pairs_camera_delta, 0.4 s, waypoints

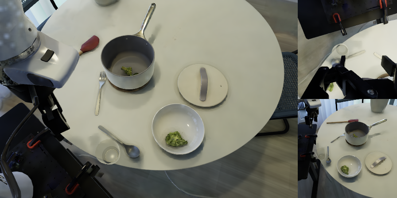R -204 38 431, -5 55 84, -52 -73 44, 68. Camera 671, 0 -46 -89

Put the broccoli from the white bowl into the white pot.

position x=+150 y=+26 z=+78 rotation rx=-2.0 ry=+6.7 rz=+3.8 grip=-1
